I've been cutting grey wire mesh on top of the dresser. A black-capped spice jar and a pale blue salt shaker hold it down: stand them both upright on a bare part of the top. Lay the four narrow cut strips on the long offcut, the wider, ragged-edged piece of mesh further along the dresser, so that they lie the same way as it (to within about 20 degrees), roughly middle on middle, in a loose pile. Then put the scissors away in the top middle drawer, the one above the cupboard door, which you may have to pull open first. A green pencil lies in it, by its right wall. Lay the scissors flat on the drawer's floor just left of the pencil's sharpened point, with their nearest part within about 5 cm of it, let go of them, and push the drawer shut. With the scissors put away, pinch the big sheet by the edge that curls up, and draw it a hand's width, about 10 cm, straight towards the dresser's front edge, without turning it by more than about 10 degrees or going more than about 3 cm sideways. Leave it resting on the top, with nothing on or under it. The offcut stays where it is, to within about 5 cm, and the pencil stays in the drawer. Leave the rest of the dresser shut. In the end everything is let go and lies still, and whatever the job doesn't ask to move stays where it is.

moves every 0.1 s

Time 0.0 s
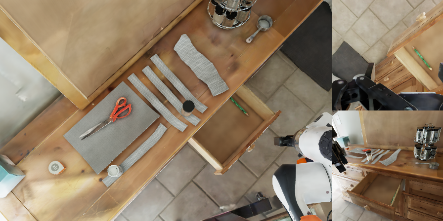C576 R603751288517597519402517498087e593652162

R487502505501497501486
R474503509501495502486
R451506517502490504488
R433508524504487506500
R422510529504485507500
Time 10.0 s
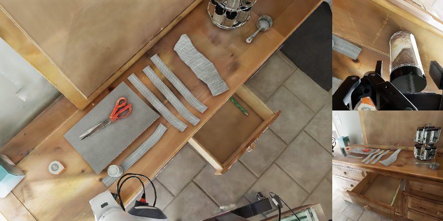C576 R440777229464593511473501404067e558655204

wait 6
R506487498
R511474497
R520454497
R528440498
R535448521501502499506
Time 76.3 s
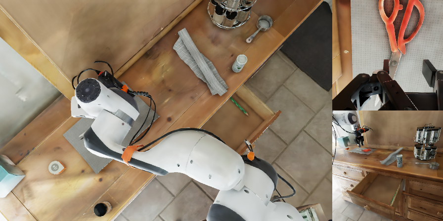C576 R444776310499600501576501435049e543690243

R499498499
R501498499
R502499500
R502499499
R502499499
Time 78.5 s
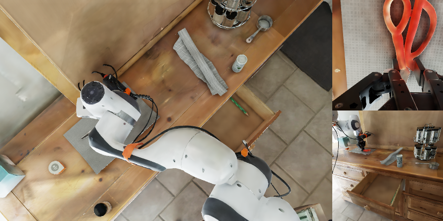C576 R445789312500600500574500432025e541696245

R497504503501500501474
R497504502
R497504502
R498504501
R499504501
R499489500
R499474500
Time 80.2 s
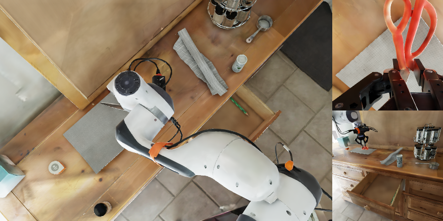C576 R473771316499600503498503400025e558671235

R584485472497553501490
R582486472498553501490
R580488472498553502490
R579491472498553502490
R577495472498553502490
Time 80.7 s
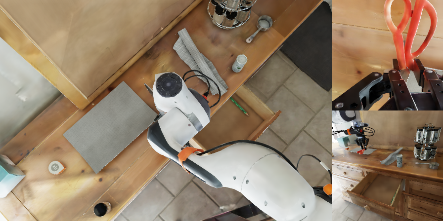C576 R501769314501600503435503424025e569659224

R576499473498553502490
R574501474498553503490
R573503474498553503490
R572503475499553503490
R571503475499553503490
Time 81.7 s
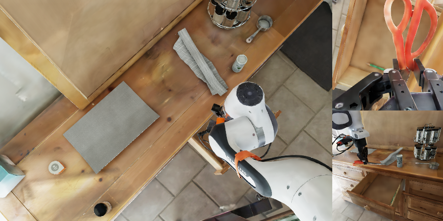C576 R554777309502600503411501546025e583651211

R535549480499527503490
R522565483498515503490
R511577486497508502490
R502584490497504502490
R498587492497503502490
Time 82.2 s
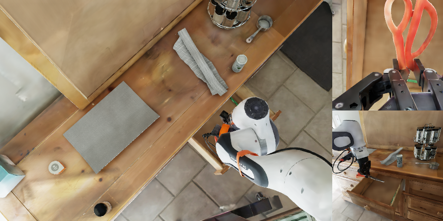C576 R562797306501600503420499560025e582654220

R498588494497502502490
R498587496497502501490
R498586499497502501490
R498586502498502501490
R498581503
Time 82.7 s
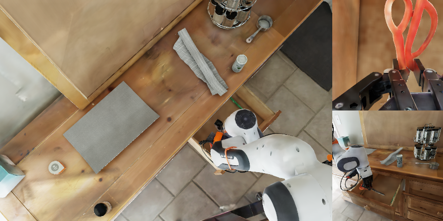C576 R562832304501600503420499560025e576672244

R498576503
R497559503
R497543503
R497524503
R497510502
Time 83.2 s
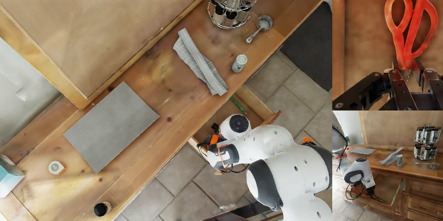C576 R561852305501600503420499560025e573687256

R498501501
R498498499
R498498497
R499498496497502501490
R498498495
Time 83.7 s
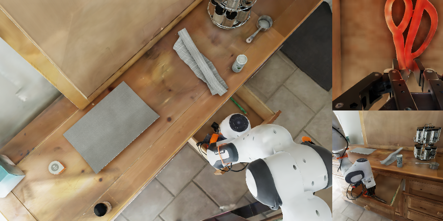C576 R561852306500600503421499561025e573688257

R498498495
R498498497
R500497498
R501497500
R501497500
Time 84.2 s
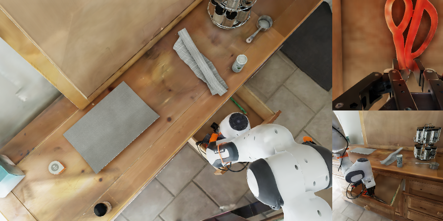C576 R561852305500600501422499563025e573688257

R501498500
hold
hold
hold
hold
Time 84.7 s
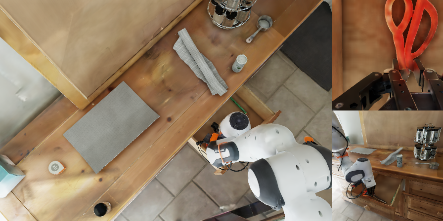C576 R561851306500600500421499562024e574688257

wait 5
R500507499
R500513499
R500513500
R500511501
R499509504
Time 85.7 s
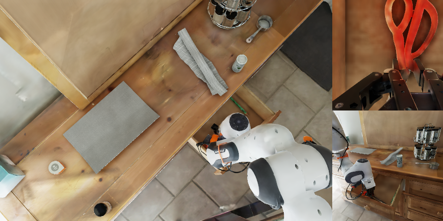C576 R561853304500600499421501562024e574689257

R499507506
R498506507
R498506507
R498506506
R499505505
R499504503
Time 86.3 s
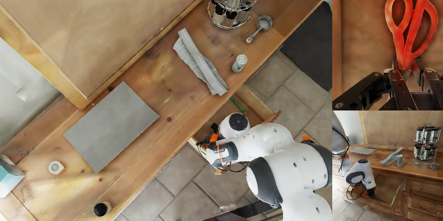C576 R561854305500600500421500562024e574690258

R500502502
R500501502
R500501502
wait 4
R500501501501500499517
R500501501501500499517
R500501501501500499517
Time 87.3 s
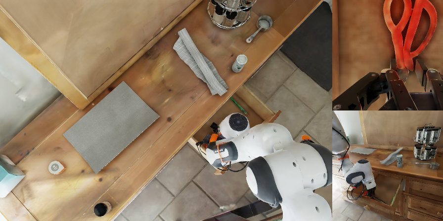C576 R561855306499600501421499562035e573690258

R500501498500500499510
R501499497
R501498497
R501498497
R501498497
R501498497
R501498497
R501498497
R501498497
R501483496
R501467496
R501442496
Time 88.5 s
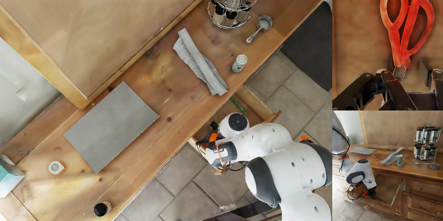C576 R560854307499600502421498561041e573691258

R503419492
R504404487
R505396482497500499500
R511397476497500499500
R517401471497500500500
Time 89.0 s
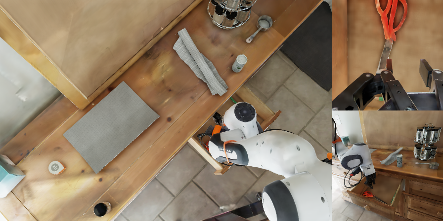C576 R560827311499600504421497562041e576671244

R540423460498501507500
R561445452500503513500
R580467445501504517500
R566482453501502512500
R564487455503502512500
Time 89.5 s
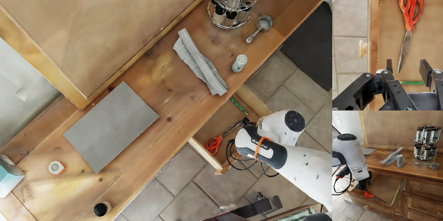C576 R581808300483598506427484566041e591656225

R560492457504502515500
R566495456505502518500
R565515466506503522500
R557534479507504526500
R536557499507504526500
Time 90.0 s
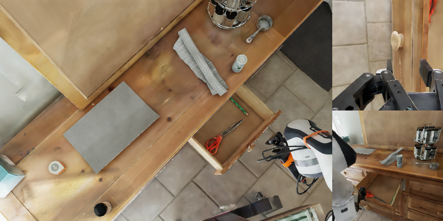C576 R604811289464592513436465568041e601656222

R518575517506504525500
R505587530505503523500
R499593535505503523500
R497581534505503520500
R498566531505503517500
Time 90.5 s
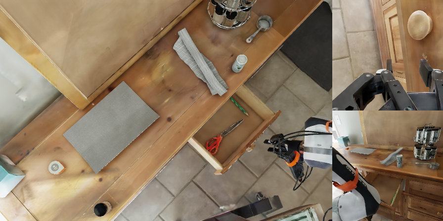C576 R610842294441578521452445569041e624681245

R499538524504502512500
R498515519504502508500
R497498515503501505500
R496489511503501504500
R496486507502500503500
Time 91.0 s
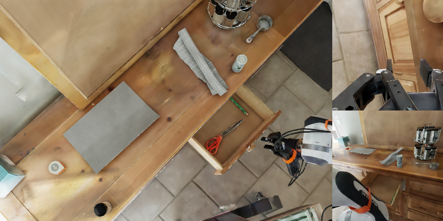C576 R610852299437574523456441568041e631694249

R496487504502500503500
R498488502501501503500
R499490500
R500493498
R499496496
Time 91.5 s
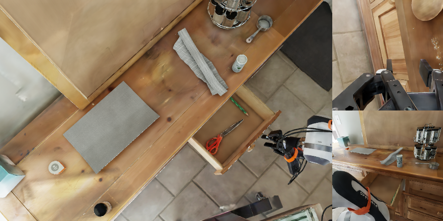C576 R610849301435571526459439567041e632693248

R498498495
R497499495
R498500497
hold
hold
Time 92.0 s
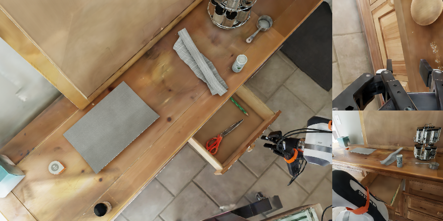C576 R610849300435571525459439568041e632692248

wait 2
R495500504
R490500510
R485499514
R483500518
R483501520
R483502522
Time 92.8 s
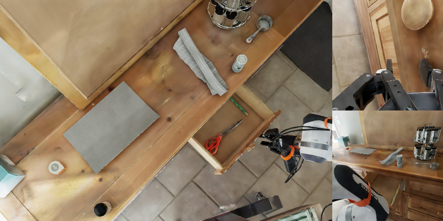C576 R606848302434571524459439568041e630692249

R478501526
R473500531
R461499542
R451498552
R440497562
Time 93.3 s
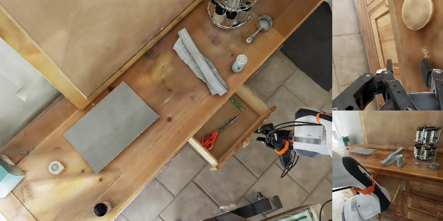C576 R600847308436574522456442569041e626692251

R432496570502501502500
R427496573503501503500
R426496574503501504500
R427497573503502504500
R430499572502502504500
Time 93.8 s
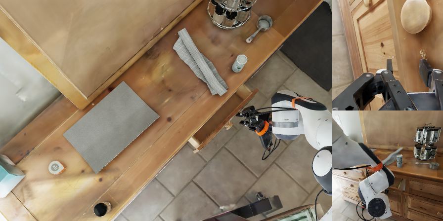C576 R579844328436574522455442568041e615695258

R435500568502503503500
R439501564502502503500
R448502555502502503500
R456503547502501503500
R462504541502501503500
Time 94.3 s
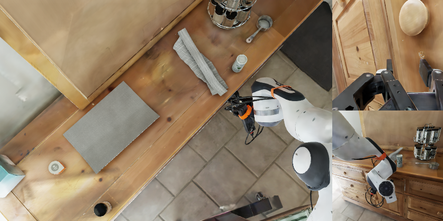C576 R563843343436573523457441568041e606700263

R466505537
R468505535
R468505535
R470504533
R500500500500500500500
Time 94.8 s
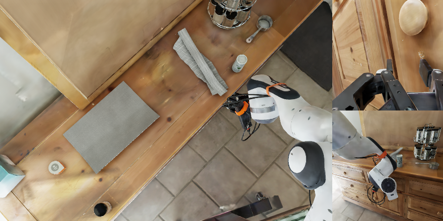C576 R561842346436573523457441568041e604701263

R500500500
R503500497
R503500497
R513493487
R522487477
R535473462
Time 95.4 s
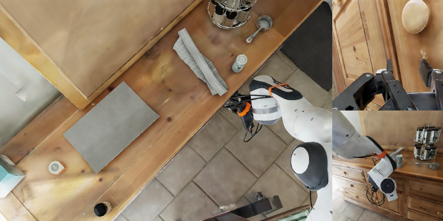C576 R564841344437574523457442569041e606698261

R545460451
R536440448503499501500
R525425448505500501500
R506414453506500500500
R493408457507500499500
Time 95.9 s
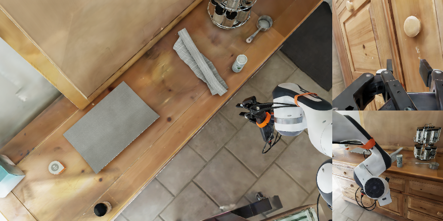C576 R576820330437573525458440568041e610678247

R486406460507500499500
R485406461507501499500
R487407462507502499500
R489408463507503499500
R480413462507503499490
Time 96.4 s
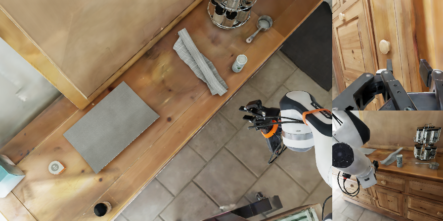C576 R572790320438572530455436563041e599656224

R469418461508503500490
R448439461508504500493
R432458462508504499500
R419479464508503499500
R417494467507503498500
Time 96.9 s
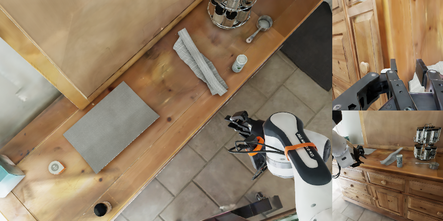C576 R549769305439569539457430557031e582648194

R417502471507503498500
R418505475508502498500
R418506478508502498500
R417507480508501498500
R413507483507501499500
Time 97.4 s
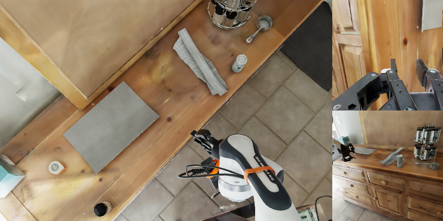C576 R519770292442567547457426552031e576648188

R410508485506501499500
R408510486505501499500
R424509492500498501500
R440509497498497501500
R456510500496497500500
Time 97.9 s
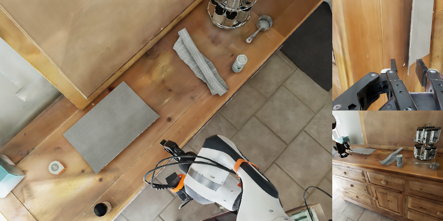C576 R494771285441563550457422546031e575649199

R467509502497498499500e486508528
R476508503e481507513
R481505502499501497500e476505501
R484504501501502497500e472505491
R486503501503505496500e464505478
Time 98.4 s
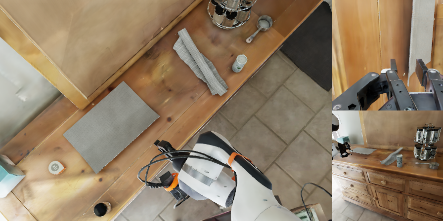C576 R490773285440563548457423547031e573651204

R463505494505506496500e426517443
R439507488506506496500e398533416
R427505486508506496500e388541406
R416499487511506496500e383549395
R419487495514505497500e393547396
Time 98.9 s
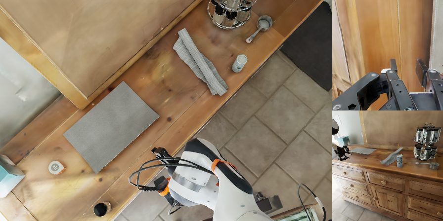C576 R487782279443569545456428554031e565652203

R423473503517503498500e408543398
R429462509518502500500e427538406
R438457511518501501500e446532419
R452461511515500501500e462526437
R469473511512500500500
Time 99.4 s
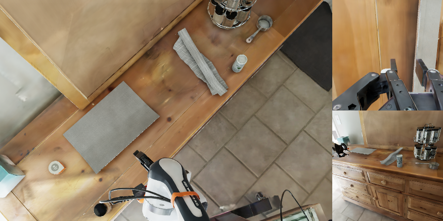C576 R470778276443564551457424548031e546660182

R486485513508501499500
R494490515506501498500
R494490512505501499500
R492489509504500499500
R492491506504500499500
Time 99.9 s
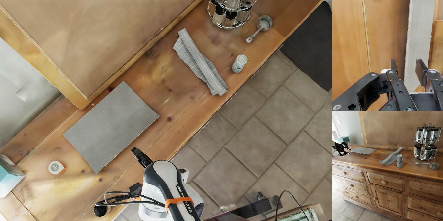C576 R469776279444562555457422545031e543662178

R494495502
R497499499
R499501499
Re500499502
hold
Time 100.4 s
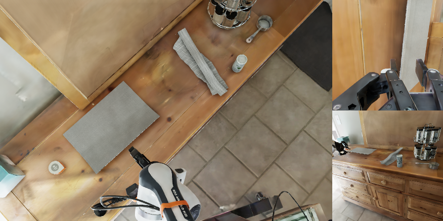C576 R467775279445562556455421543031e542664176

hold
hold
hold
hold
R493509509
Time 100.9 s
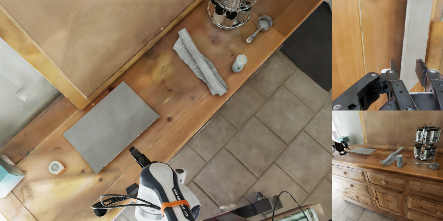C576 R468775280446562557456421543031e541664176

R484517516
R479523521
R477525524e463533502
R478525522e461537494
R479526518
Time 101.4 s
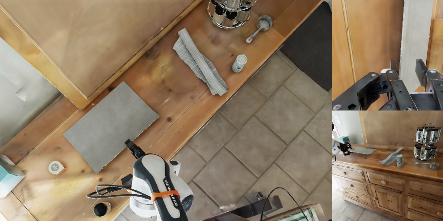C576 R463780287445561557458421544031e535669181

R482523509499498499468
R487518505499498499468e479524491
R492512503499498500471e486516492
R494507501499498501481
R495505500499498501490
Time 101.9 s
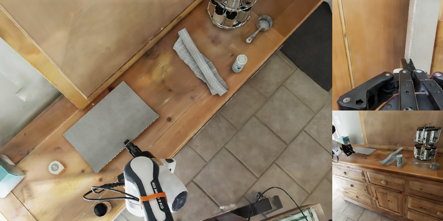C576 R460784289446562557457421544002e529675179

R496504499
R497503499
R498503498
R499502498
R500501498
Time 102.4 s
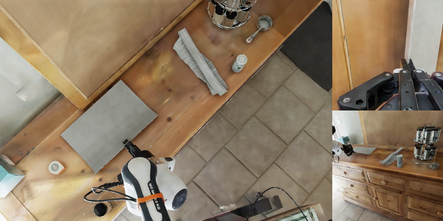C576 R459785289445562556456421543002e528676178

R500500498
R501500498
R510500490
R520499481
R530499473
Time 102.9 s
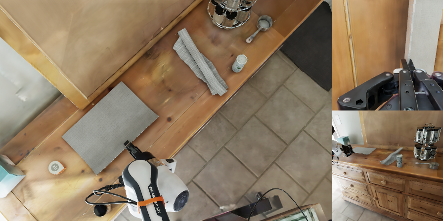C576 R461785287445562556456421543002e529676175

R536499466e519492460
R539498462e522492456
R541498461
R539500465
R538501469e521500460
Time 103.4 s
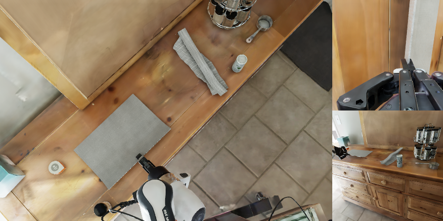C576 R473784275445562556455422543002e536674161

R527501481e514502472
R518501490
R510502497
R506502502
R505502503
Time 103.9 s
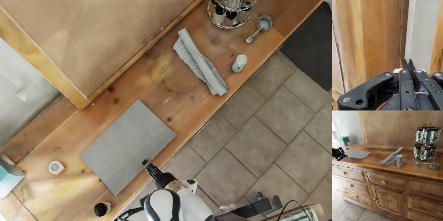C576 R477784270444562555456421543002e539675154

R505501502
R504501502
R503501501
hold
hold
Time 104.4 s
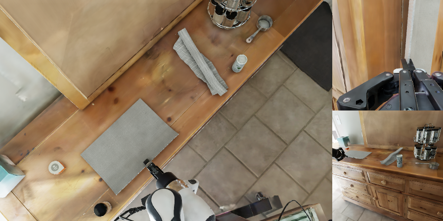C576 R478784271445562556457421544002e539675154

hold
hold
hold
hold
hold
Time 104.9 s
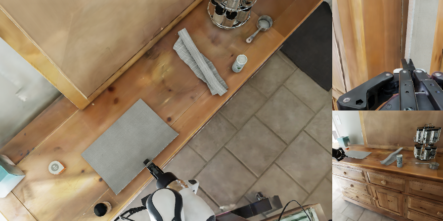C576 R478784271445561556457421544002e539675154

hold
hold
hold
hold
hold
R499500500500500500527
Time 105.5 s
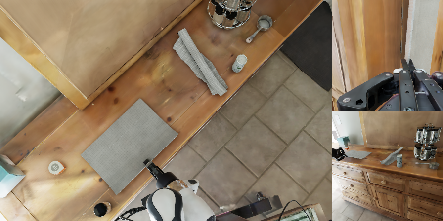C576 R478784271445561556457421543003e539675154

R499500500500500500527
R499500500500500500525
R499500500499500500516
R499500500499500500507
hold
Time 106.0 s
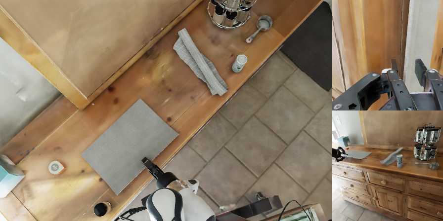C576 R478784271445561556456421543029e539675154

hold
hold
hold
hold
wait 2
R507492492
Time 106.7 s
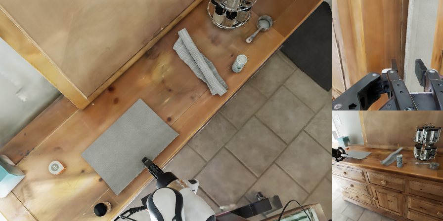C576 R478784271444562556457421544029e540674154

R514483485
R525469475501500499520e542486469
R534459465500500499520e560482461
R535460462499500499517
R532464464499500500508
